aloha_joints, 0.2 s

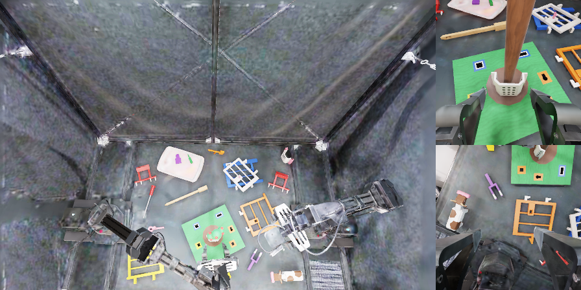R joints 18 -31 15 1 91 -11, -74 -243 308, -10 23 -97, 89 46 2, 65. L joints -27 54 -47 41 110 58, -107 -18 99, 74 9 -67, 14 -99 2, 63. Camera -197 -1 1249, 44 -2 -90, 2 -100 3
[-0.478, 0.945, -0.816, 0.708, 1.920, 1.005, 0.96, 0.312, -0.536, 0.255, 0.014, 1.586, -0.185, 0.99]

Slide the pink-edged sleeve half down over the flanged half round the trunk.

[-0.499, 0.911, -0.859, 0.680, 1.943, 1.016, 0.97, 0.211, -0.524, 0.294, 0.023, 1.621, -0.268, 0.99]
